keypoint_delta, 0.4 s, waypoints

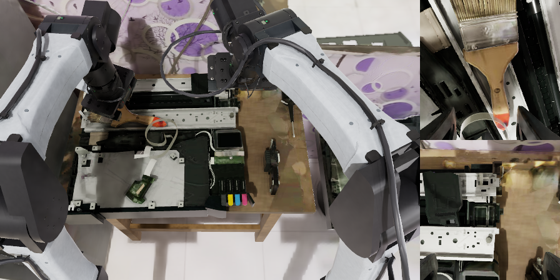R 46 530 420, -7 90 44, 100 5 5, 83. L -209 573 386, -3 99 15, 35 -13 93, 49. Camera 732, -2 88 47, 100 2 0

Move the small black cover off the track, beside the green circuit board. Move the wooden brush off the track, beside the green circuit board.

R427534548503494511494498504 L507506516486499500507500504
